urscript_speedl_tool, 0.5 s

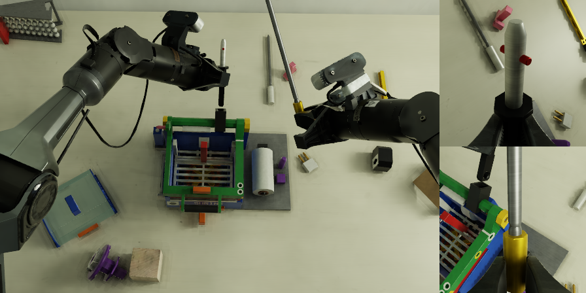R 163 632 345, -51 75 42, 79 21 58, 15. L 24 688 452, 70 67 26, 69 -53 -50, 14. Camera 849, 3 91 42, 100 -4 0

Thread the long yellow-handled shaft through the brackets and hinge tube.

speedl(in_tool([-0.054, 0.094, -0.027, -0.23, -0.28, -0.60]), a=5) # right
rq_move(255) # right
speedl(in_tool([0.000, 0.000, 0.000, 0.00, 0.00, 0.00]), a=5) # left
rq_move(255) # left
